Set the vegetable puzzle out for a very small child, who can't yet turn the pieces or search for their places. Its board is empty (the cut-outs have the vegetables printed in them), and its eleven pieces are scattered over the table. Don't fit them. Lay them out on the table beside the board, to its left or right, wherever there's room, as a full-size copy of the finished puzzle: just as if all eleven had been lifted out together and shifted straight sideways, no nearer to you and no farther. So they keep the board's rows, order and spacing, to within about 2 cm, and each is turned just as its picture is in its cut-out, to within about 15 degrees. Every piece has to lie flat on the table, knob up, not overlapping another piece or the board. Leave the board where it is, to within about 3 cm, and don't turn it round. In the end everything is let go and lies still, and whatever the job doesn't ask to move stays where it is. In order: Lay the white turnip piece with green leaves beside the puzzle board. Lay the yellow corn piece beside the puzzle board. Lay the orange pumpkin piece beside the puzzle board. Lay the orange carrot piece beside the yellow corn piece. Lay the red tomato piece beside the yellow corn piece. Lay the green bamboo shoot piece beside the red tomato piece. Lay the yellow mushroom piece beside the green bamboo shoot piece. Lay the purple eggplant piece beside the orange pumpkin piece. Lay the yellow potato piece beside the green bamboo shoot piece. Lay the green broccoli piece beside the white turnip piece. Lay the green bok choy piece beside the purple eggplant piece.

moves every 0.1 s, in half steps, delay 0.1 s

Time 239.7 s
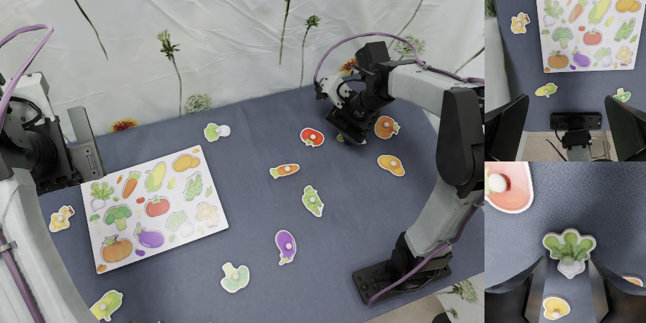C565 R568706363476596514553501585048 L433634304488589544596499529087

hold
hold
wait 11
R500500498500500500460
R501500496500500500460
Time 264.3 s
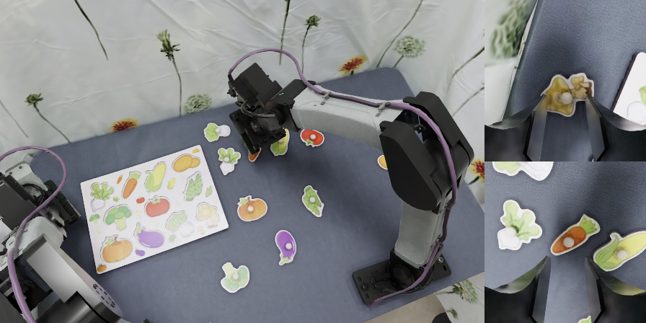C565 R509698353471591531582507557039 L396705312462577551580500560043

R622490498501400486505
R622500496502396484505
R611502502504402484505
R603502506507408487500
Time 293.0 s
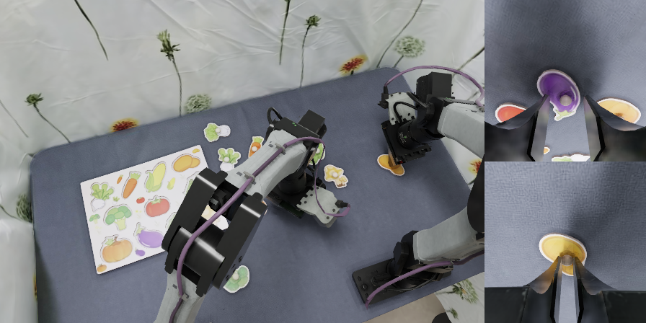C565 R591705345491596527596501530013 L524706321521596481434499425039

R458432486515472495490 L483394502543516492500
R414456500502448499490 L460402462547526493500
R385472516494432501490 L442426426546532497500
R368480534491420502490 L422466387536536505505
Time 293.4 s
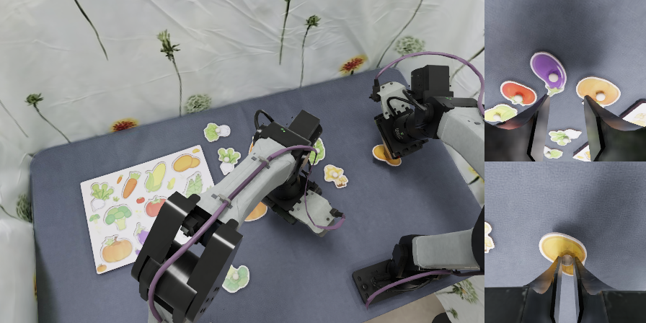C565 R582695347488593535589495546013 L519694315523597490429509430039

R363490539491416504490 L420484378533536508505
R367502532486416505490 L426500388534534504505
R370506528485416503490 L429512393534530502500
R373512531487420503490 L449532420528526503500
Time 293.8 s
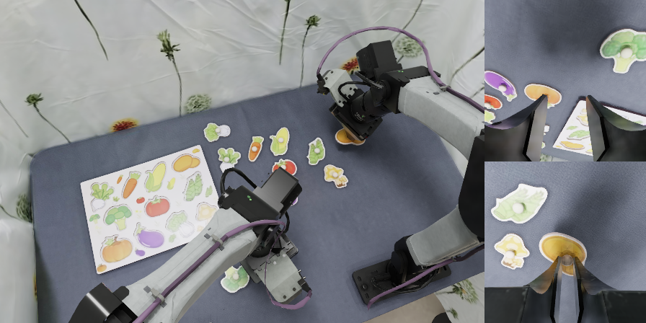C565 R561693358476594526561494579013 L505693290519598495418513444044

R375518532487424503490 L466548445519522505500
R402530524485442503490 L484556482508512510500
R426538515483460502490 L493560502501506515500
R464548495480478499490 L495550503494504515500
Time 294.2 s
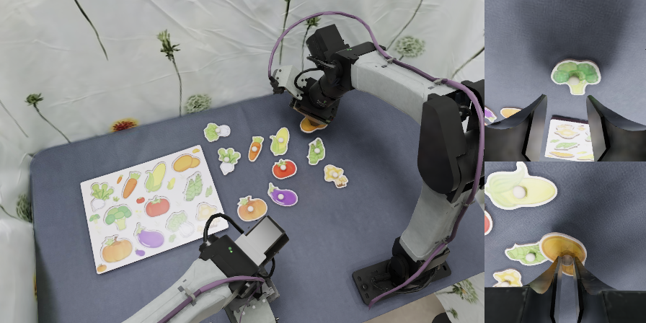C565 R541696368470594515530495595013 L499700278514599494412509453045

R486552482478488499490 L492546492488502514500
R501546488482496496490 L495524495495502505500
R508538500491500496490 L498512500
R506522501495500497490 L503504503505504497500
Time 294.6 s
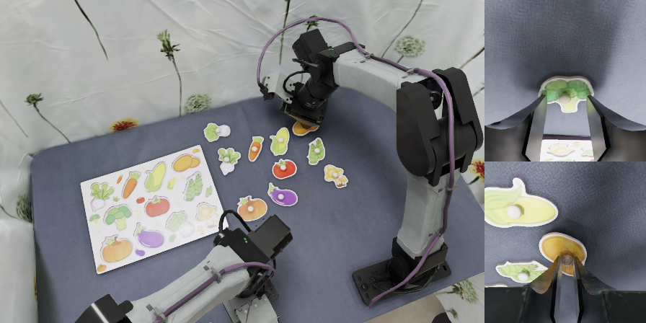C565 R539704369472596508524499597013 L497706276505599486412498453045

R506512499 L504504501505504497500
R505506497 L503504503505504497500
R507506498 L503504503505502497500
R507506496 L501504502
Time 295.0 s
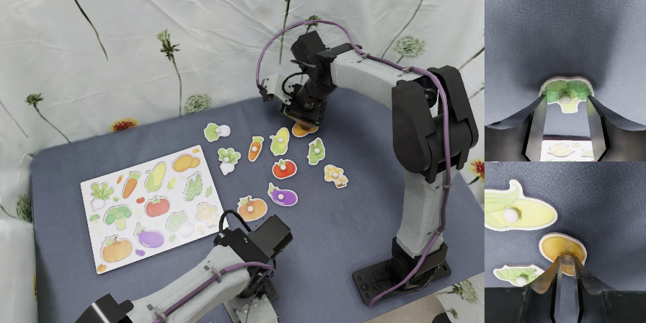C565 R539705369472596507524500597013 L497706276506599486412498453045

R507506496
R505506497
R503504497
L501496502
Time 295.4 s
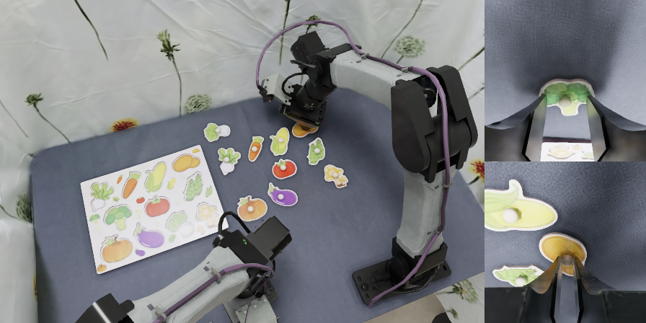C565 R539706369473596506524501597013 L497707276506599486412499453045

hold
hold
hold
hold
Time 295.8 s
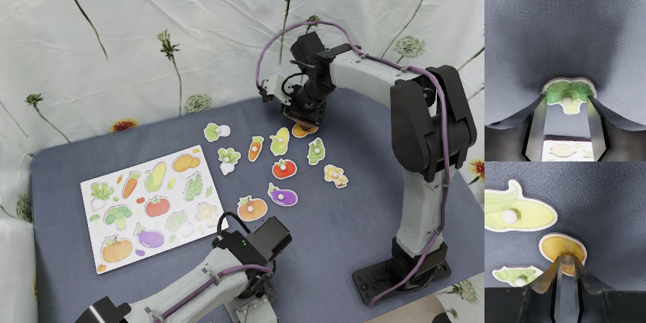C565 R539706369473596506524501597013 L498707277507599487411500453045

R500500498498500500527 L498500500500500502460
R500500498498500500527 L498500501500500502460
R500500498498500500522 L498500501500500500473
R503502495 L498500501500500500489
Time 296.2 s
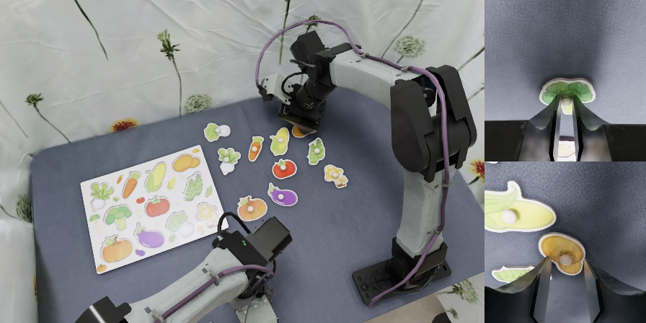C565 R539705370472596506524500597038 L498707277507599487411500454013

R503504495 L498500501500500500489
R503502495 L498500500500500502489
R503502497
R509478481498502500500 L490476489503496497490
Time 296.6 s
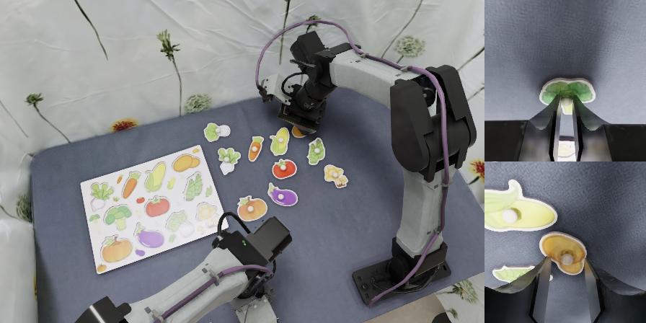C565 R539706369473596506523501597038 L498707277507599487411500454013

R515454464496504501500 L480454479506492493490
R525416455495520503510 L500436502509464478490
R535376449498534508510 L521434526510438467490
R557348444502554511516 L530454555497406470490
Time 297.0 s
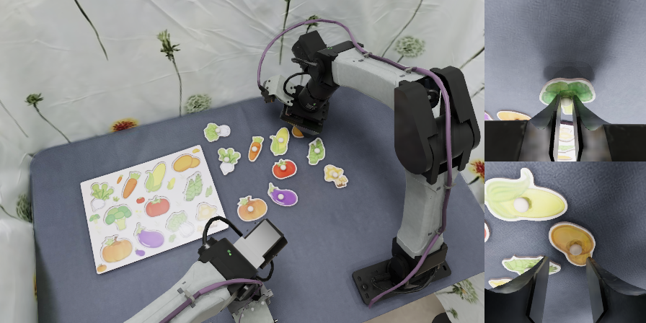C565 R541701366474596503526504596045 L498699277516599496414512450013

R573344435502566509510 L542460582491386471490
R588356426499576504516 L543466603488372472490
R593370421496578499510 L540474608487366476490
R592376417494580499516 L527480609488362481490
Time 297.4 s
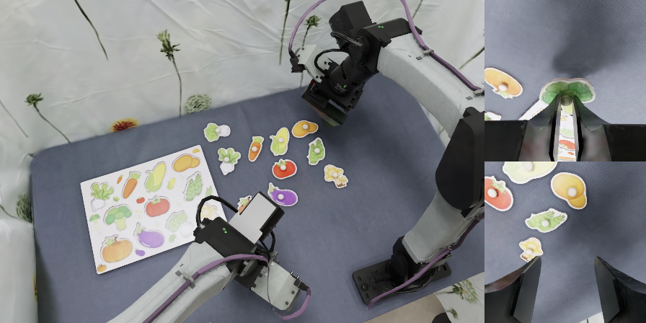C565 R551677360472595516553501585065 L499695288524597504452515413013

R587370418496580499510 L518482613494360484490
R580358423502580500516 L511484616497358487490
R578352422506578499510 L507486617498356489490
R571352435512572501506 L508490611497356487490
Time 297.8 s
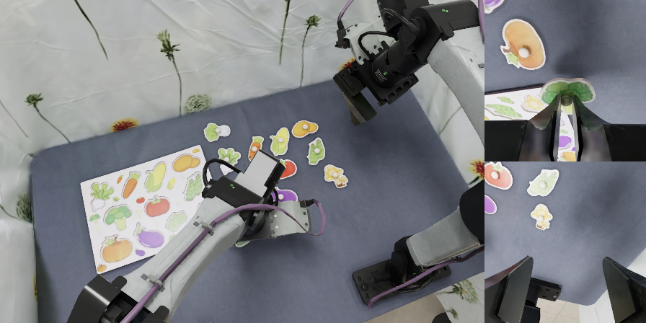C565 R564657351480595524581502559084 L500694302521597513516509402013

R565356450518566502500 L509494607497356487490
R537388476522544509500 L503498591494356490490
R510418494523526514500 L499502582491356494490
R497456497516512512500 L494506575491356496490
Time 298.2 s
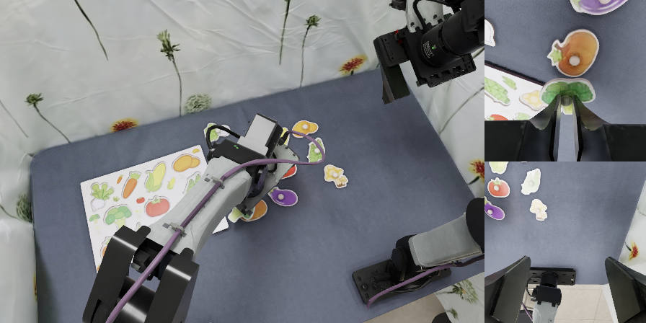C565 R573637348487592538594499535087 L500694316513597521574505432013

R492472498512508509500 L491508570488356497490
R495482497509506506500 L494512575493364496490
R495484497509504506500 L499514580497370497490
R494484499509504506500 L502526570496402499490
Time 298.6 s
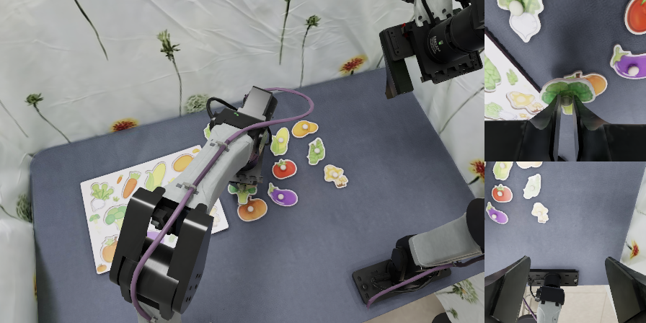C565 R573634348487591540595500532087 L500695327501598521600501490013

R494484499509504506500 L502536560496432501490
R494484499509504506500 L497548536493460504490
R496484499509502504500 L495552521490474506490
R496488501509500504500 L508546518492484500490
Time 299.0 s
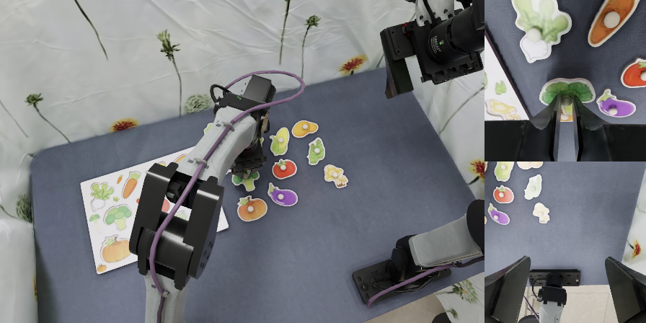C565 R573634347487590541595500530087 L501700335495598517598501521013

R497492505505500503500 L523540526498490493490
R496498507 L521524526499492494490
R498502510 L519514525502494492490
R498504508 L517508525504494493490
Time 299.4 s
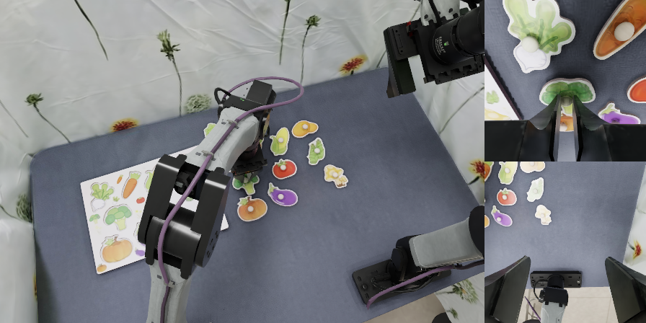C565 R572632346486589544595501530087 L501705335494599513597503523013

R500504508 L515508522503494495490
R501504506 L515508522503494495490
R501504504 L515508522503494495490
R500506502 L512508517503494495490
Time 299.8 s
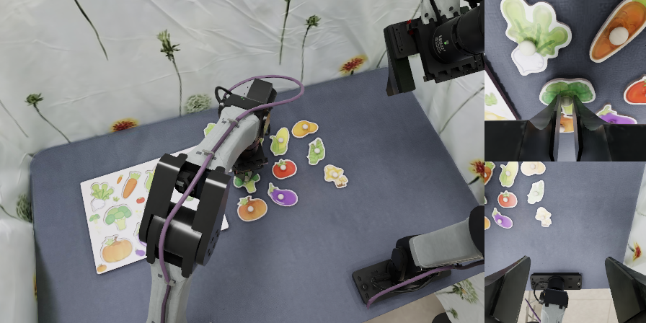C565 R572632347485588545595501530087 L502705336494599514597502524013

R500504502 L508506510501496496490
R500504502 L505504505
R500504502 L503502505
hold
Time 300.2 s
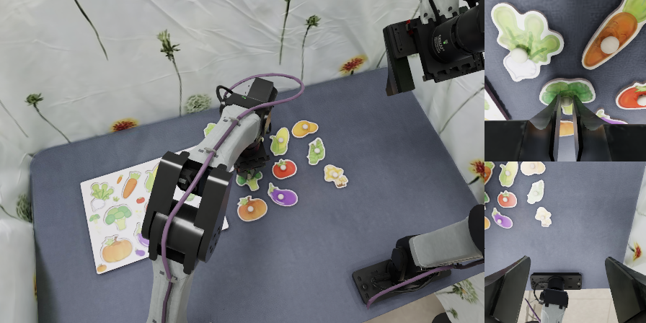C565 R572632347485589544595501530087 L503706337496599514597500526013

hold
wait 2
L498500500500500500528
L498500500500500500528
L498500500500500500522
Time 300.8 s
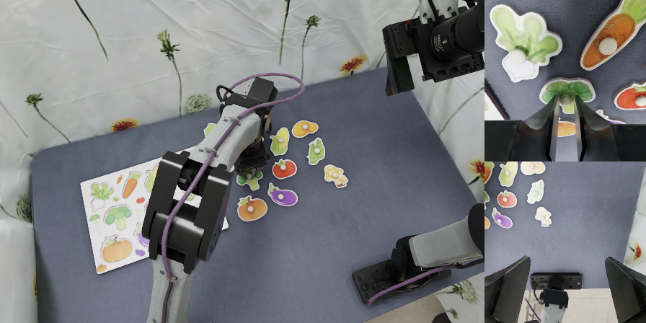C565 R572632348485589544595501530087 L504706338496599514597500526027

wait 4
L499476514512504501500
L498452526525506500500
L490424559543532502500
L484396585559556504500
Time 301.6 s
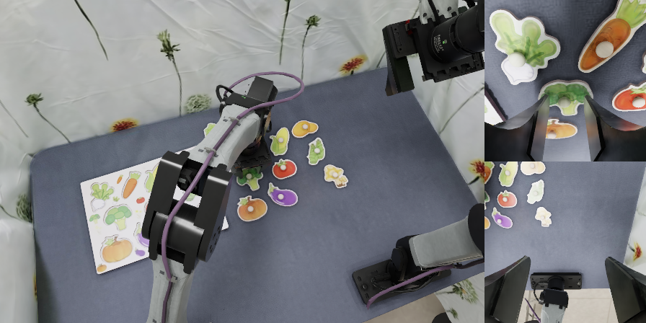C565 R572632348485589544595501530087 L504706339497598517597498525039

L483392597566578501500
L487402598566590497500
L484428591566598499505
L484444585566602501505
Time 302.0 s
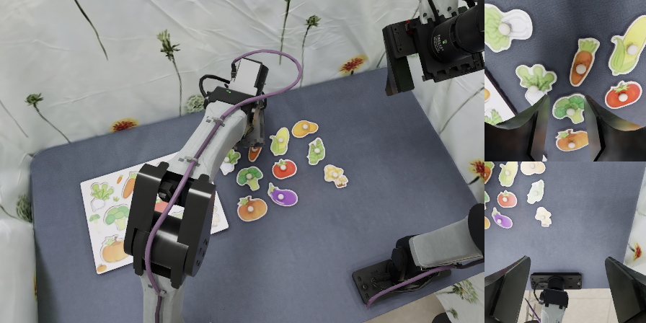C565 R572632348485589544595501530087 L501694353509590542599493492040

L476460573562598500500
L471464569558594497500
L466468564552582496500
L465472560547572495500
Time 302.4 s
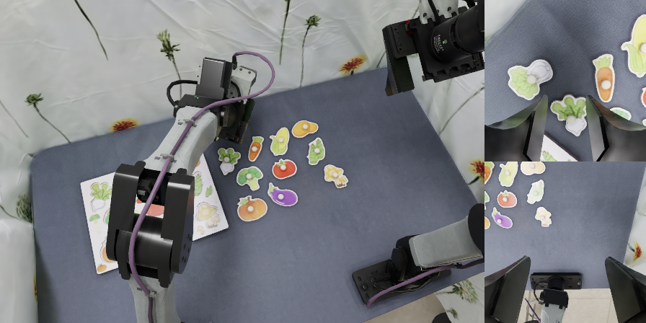C565 R572632348485589544595501530087 L494694363531580551588497452043

L474498547532552497500
L484524539519536498500
L501544529506524499500
L511544523502516499500
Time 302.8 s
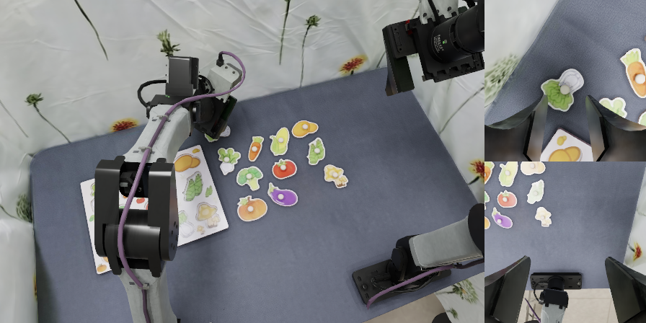C565 R572632348485589544595501530087 L486697369543575551577500436043

L509536513500510502500
L505530505498506508500
L505514505501506506500
L504502507503506505500
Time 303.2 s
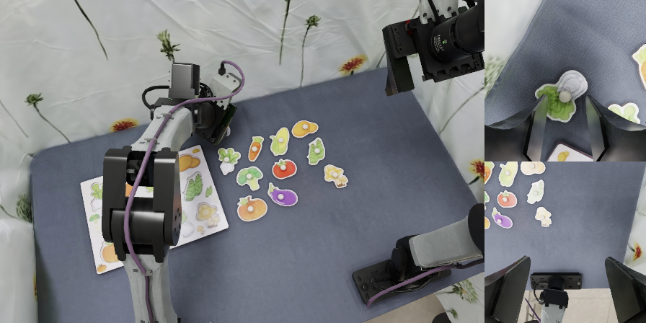C565 R572632348485589544595501530087 L486705369544577547575498434043

L502498507505504505500
L503498505503504505500
L503498503503504505500
L503498505503504505500
L501498504503504505500
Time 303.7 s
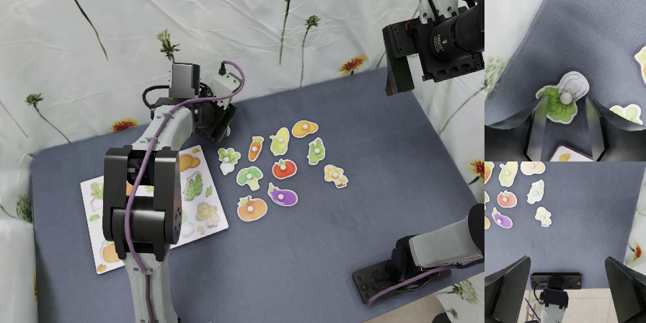C565 R572632348485589544595501530087 L486705369543577547575498434043

hold
hold
L502502499
L503502497
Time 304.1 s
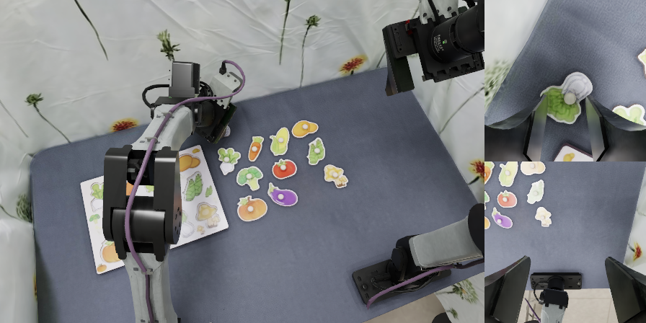C565 R572632348485589544595501530087 L486705370543577547574501433043

L505502497
L504502499
hold
hold
hold
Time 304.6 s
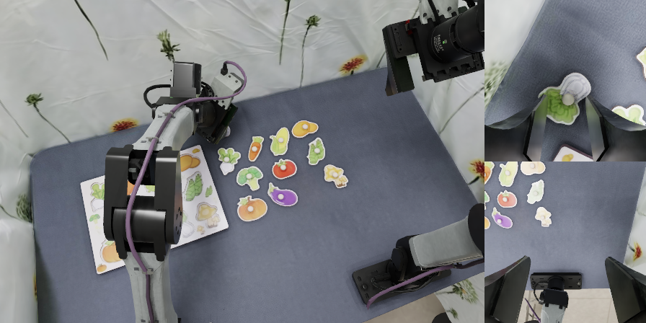C565 R572632348485589544595501530087 L486705370543577547574501432043

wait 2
L500500500500498500460
L500500500500500500460
L500500500500500500475
L500500500500500500489
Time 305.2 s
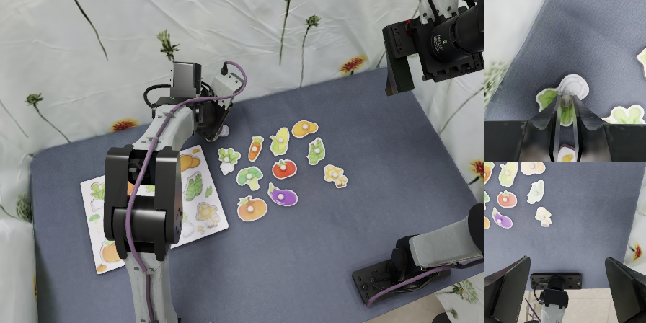C565 R572632348485589544595501530087 L486705370542577547574501432012

L500498500500500500489
L500498500500500500489
L503476488500502498490
L508454477501504496490
L536428459506518493490
L565404442509532490490
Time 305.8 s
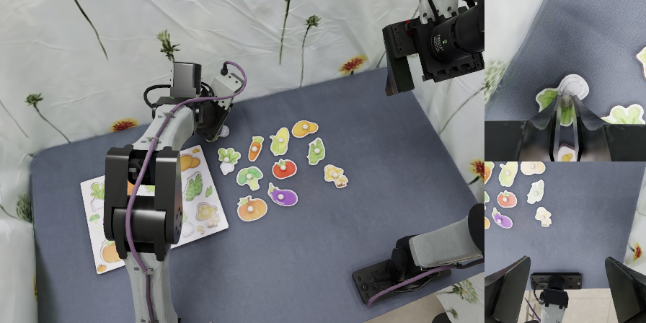C565 R572632348485589544595501530087 L486705369542578546573500432013

L608404419511548488490
L635418399511560490490
L647450383506566493490
L645472374501566494490
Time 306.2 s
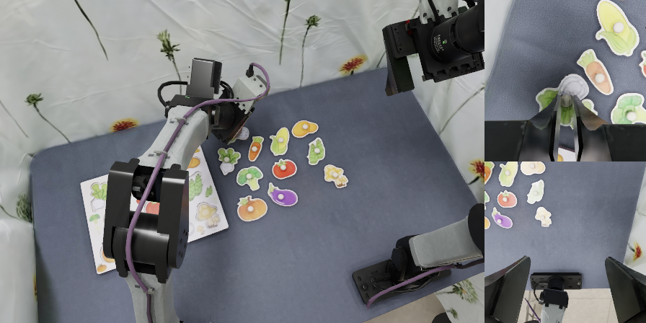C565 R572632348485589544595501530087 L502694360553575539558502418013

L637482376501564494490
L630484379503564495490
L629486383504562493490
L628488385504562493490
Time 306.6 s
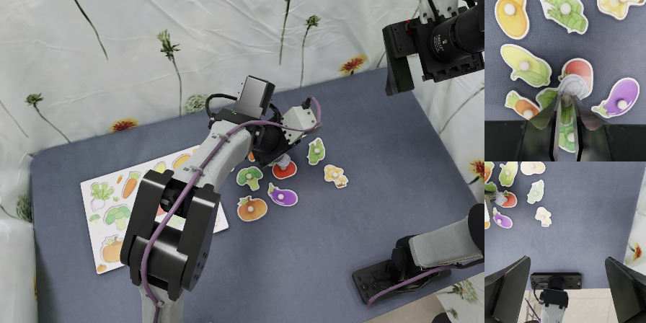C565 R572632348485589544595501530087 L526695342562576519528502404013

L601502403499548496490
L573518425493536496490
L535536457488520499490
L509552480485510503490
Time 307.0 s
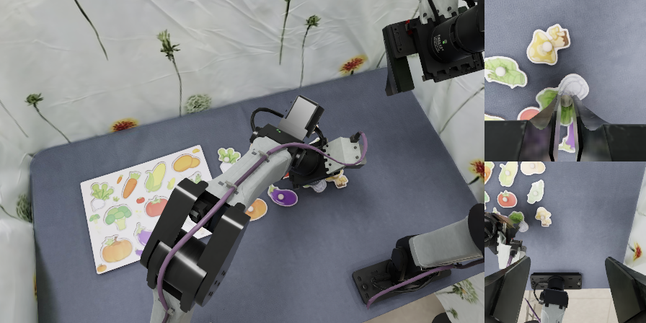C565 R572632348485589544595501530087 L544696328565576504503503400013

L497546503493502504490
L495530521501498502490
L498508524
L500498525507500498490
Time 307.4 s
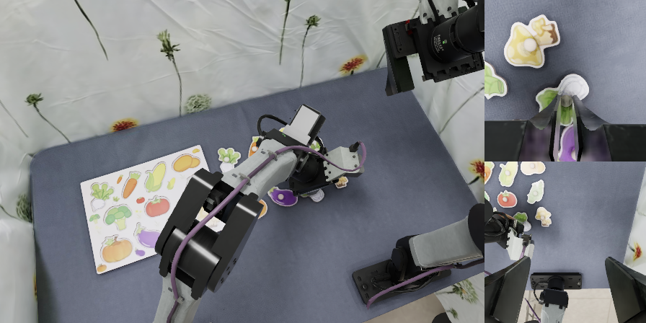C565 R572632348485589544595501530087 L543705327562578499502497400013

L499494522507500496490
L498494518507500498490
L496496516505500497490
L496494516505498497490
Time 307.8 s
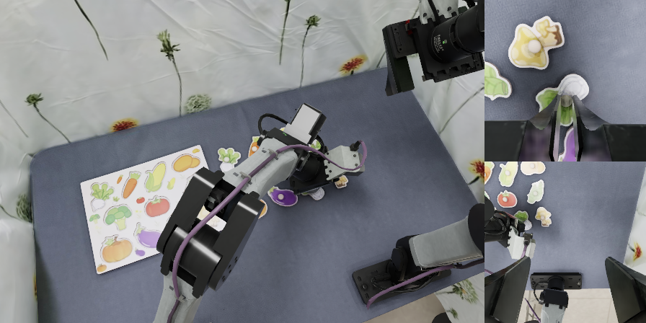C565 R572632348485589544595501530087 L544705328562578500501498400013

L497496514
L500496510
L501496504
hold
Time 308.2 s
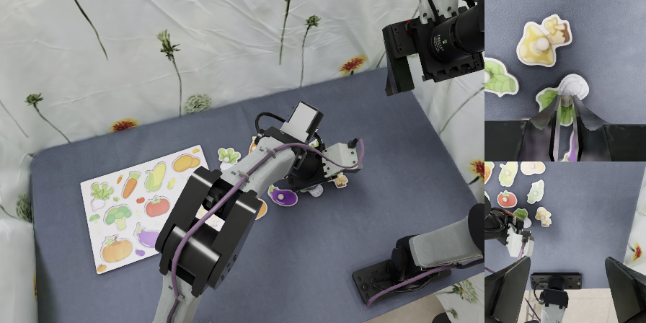C565 R572632348485589544595501530087 L543705330563578502502500400013

hold
hold
L500498498500502500528
L500500498500502500528
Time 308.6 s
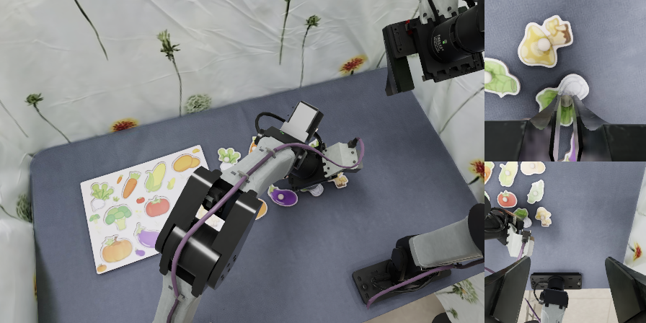C565 R572632348485589544595501530087 L543705330563578502502500400014

L500500498500500500523
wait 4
L488478491499496504500
L475458484501494506500
L451422490504476507506
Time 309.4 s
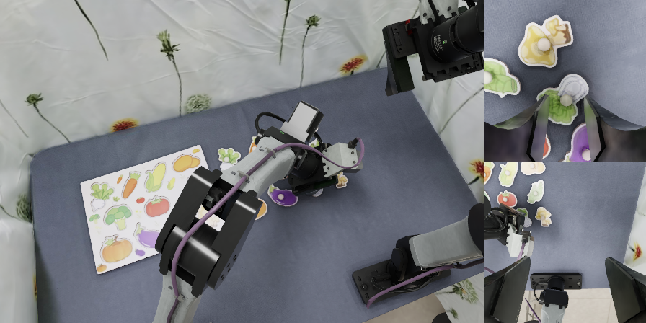C565 R572632348485589544595501530087 L543705330563578502502501400039

L429386495509460506506
L390386478502440507509
L359406460492428508506
L340436439481422512509
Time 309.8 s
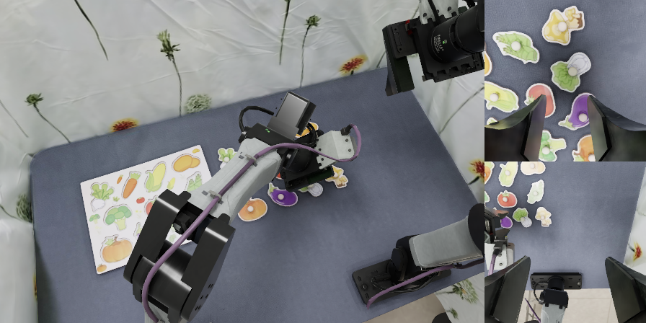C565 R572632348485589544595501530087 L534688330561577518519508402048

L339452433476422515506
L343456427474422514509
L345456424474422512506
L346452422474422512509
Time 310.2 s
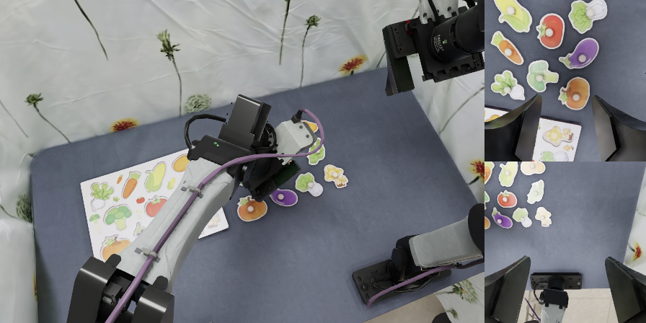C565 R572632348485589544595501530087 L510677324548581534553504415059

L349450419474424512506
L353448419473424510509
L357442420473426510506
L360430425477426509509
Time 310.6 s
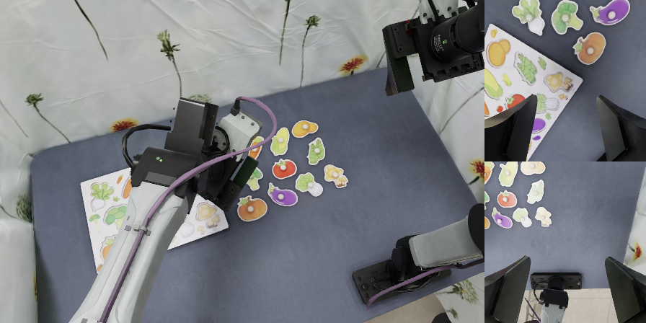C565 R572632348485589544595501530087 L487668316531585542580500441069

L365420429480426507506
L367418427480426506509
L372420424478428505506
L375424423479428503509
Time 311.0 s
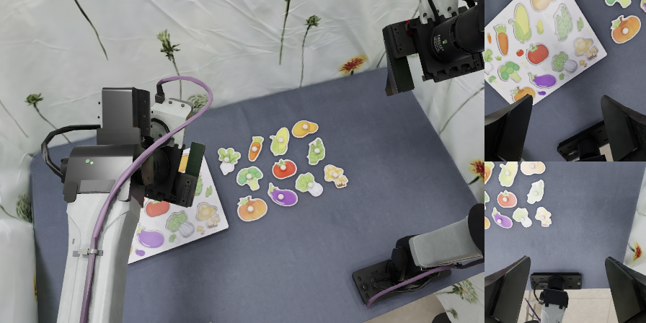C565 R572632348485589544595501530087 L464655311512588546597500475080

L379430422475428502506
L380436436477430501500
L382440451482434500500
L417452476492454498500
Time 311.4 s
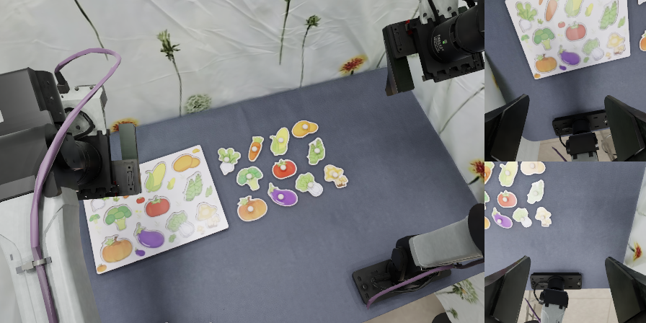C565 R572632348485589544595501530087 L443641305494589545599500512086

L451462499503472497500
L486482499501486494500
L501494494499492494500
L507500489498494493500
